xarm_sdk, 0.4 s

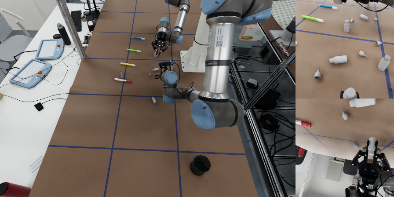R 339 133 192, 17 95 -25, -98 13 -18, 15. L 304 236 60, 12 -70 -71, -99 -16 0, 20. Camera 383 1114 1006, 2 -57 -82, -100 -3 0
right.set_servo_cartesian([338.9, 133.2, 192.0, -143.3, 72.2, -62.0])
right.set_gripper_position(146)
left.set_servo_cartesian([303.8, 235.5, 60.1, -179.6, -44.8, -81.0])
left.set_gripper_position(199)

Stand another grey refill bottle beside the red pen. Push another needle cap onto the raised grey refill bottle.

right.set_servo_cartesian([341.1, 132.8, 194.8, -142.8, 73.5, -61.8])
right.set_gripper_position(0)
left.set_gripper_position(0)
